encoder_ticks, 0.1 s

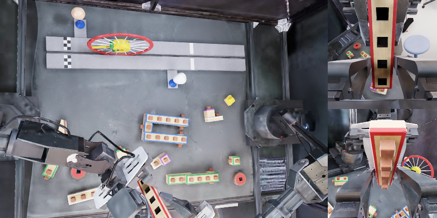R joints 42 29 -19 -90 85 86, -183 62 316, 68 73 -3, 71 -65 27, 31. L joints -12 -21 34 -58 25 82, -161 77 294, -54 -72 -43, -70 67 -26, 31. Camera -4 197 870, 7 -27 -96, -2 -96 27
2528,2384,1836,1020,3015,3023,31,1911,1809,2439,1393,2335,2982,31

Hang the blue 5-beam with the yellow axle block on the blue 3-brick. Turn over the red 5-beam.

2528,2382,1832,1024,3014,3020,0,1911,1809,2439,1393,2335,2982,0
